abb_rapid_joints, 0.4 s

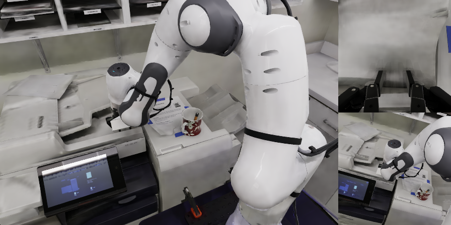R joints 12 22 8 -128 -32 163 52, 558 208 34, 26 -2 -97, -8 -100 0, 41. Camera -184 358 710, 70 -34 -63, -44 -90 0
MoveAbsJ [11.7,21.6,7.5,-128.4,-32.0,162.5,51.6], vmax, fine, tool0;
g_MoveTo 40.7;

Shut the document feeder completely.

MoveAbsJ [9.4,18.1,10.7,-129.0,-28.1,159.4,47.7], vmax, fine, tool0;
g_MoveTo 80.2;
